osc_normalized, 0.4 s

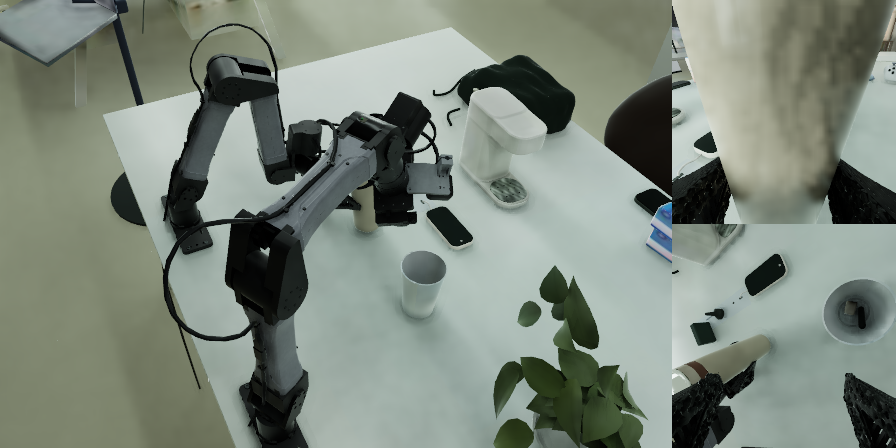R 329 -99 257, 42 26 -87, -39 -81 -43, 89. L 363 91 91, 44 -90 -6, -90 -44 -7, 63. Camera -125 -767 999, 31 63 -71, 90 -43 0

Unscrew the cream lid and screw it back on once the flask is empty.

[0.000, 0.002, 0.001, 0.000, 0.000, 0.000, -0.91, 0.001, -0.002, 0.000, 0.006, -0.002, 0.001, 0.52]
